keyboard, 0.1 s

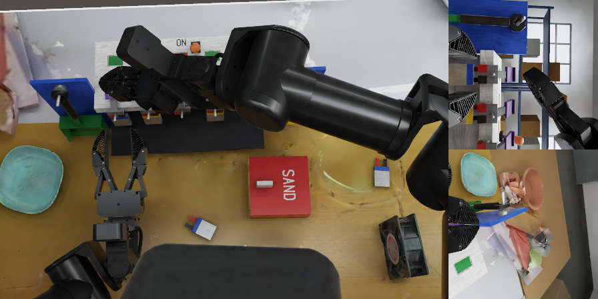R -203 821 352, -78 57 24, 30 0 96, 0. L -200 920 289, -5 -16 99, 100 -1 5, 44. Camera 1104, 0 96 27, 100 0 0

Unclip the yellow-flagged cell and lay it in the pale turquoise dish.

-
